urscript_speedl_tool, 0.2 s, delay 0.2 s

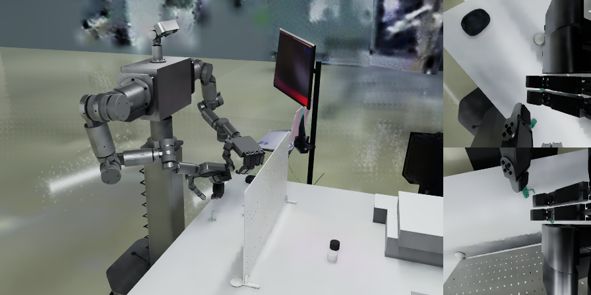R -54 889 1779, 13 89 -43, -99 8 -14, 34, tips -108 -49 144, -115 -84 142, -93 -102 144, -51 -80 43, -35 -101 42. L 76 844 1973, -27 96 10, 91 29 -29, 21, tips -108 63 136, -102 80 134, -81 99 137, -46 83 42, -29 104 40. Camera 1015, 0 34 94, 100 0 0

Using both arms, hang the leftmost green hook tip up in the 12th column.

speedl(in_tool([-0.052, -0.015, 0.022, -0.03, 0.01, -0.04]), a=5) # right
rq_move(203) # right
set_thumb([0.000, 0.000, 0.000]) # right
set_index([0.000, 0.000, 0.000]) # right
set_middle([0.000, 0.000, 0.000]) # right
set_ring([0.000, 0.000, 0.000]) # right
set_little([0.000, 0.000, 0.000]) # right
speedl(in_tool([0.000, 0.000, 0.000, 0.00, 0.00, 0.00]), a=5) # left
rq_move(227) # left
set_thumb([0.000, 0.000, 0.000]) # left
set_index([0.000, 0.000, 0.000]) # left
set_middle([0.000, 0.000, 0.000]) # left
set_ring([0.000, 0.000, 0.000]) # left
set_little([0.000, 0.000, 0.000]) # left
